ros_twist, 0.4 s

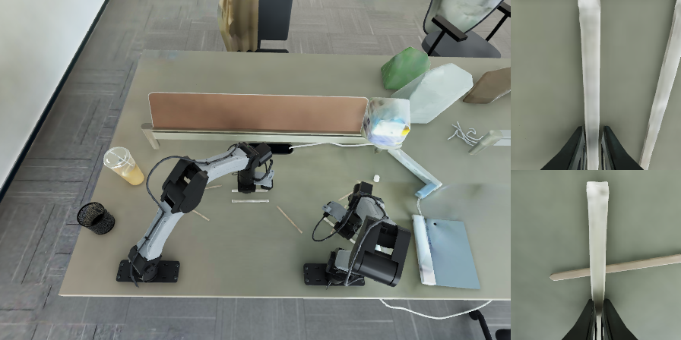R 155 -367 13, -1 0 -100, 74 -68 -1, 8. L 321 -7 13, -1 1 -100, -100 -4 0, 16. Camera -180 -26 992, 52 -1 -86, 1 -100 2

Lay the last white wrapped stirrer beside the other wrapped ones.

right_twist: {linear: {x: 0.007, y: 0.041, z: 0.101}, angular: {x: 0.00, y: 0.00, z: 0.10}}
right_gripper: {position: 0.000}
left_twist: {linear: {x: -0.001, y: 0.016, z: 0.078}, angular: {x: 0.00, y: -0.01, z: 0.03}}
left_gripper: {position: 0.028}
